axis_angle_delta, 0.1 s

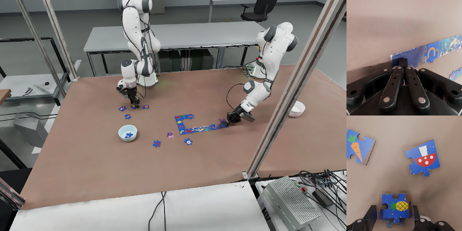R 304 -639 25, 1 0 -100, -81 -58 -1, 56. L 587 7 16, 1 -57 -82, 1 -82 57, 0. Camera 1492 -486 987, -73 9 -68, 12 99 0

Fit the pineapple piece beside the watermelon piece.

right position: 0.2 -0.2 -1.1; rotation: -0.32 0.31 0.89 0.7; gripper: 5.6
left position: 0.0 -0.1 -0.5; rotation: 0.49 0.87 0.10 0.2; gripper: 0.0
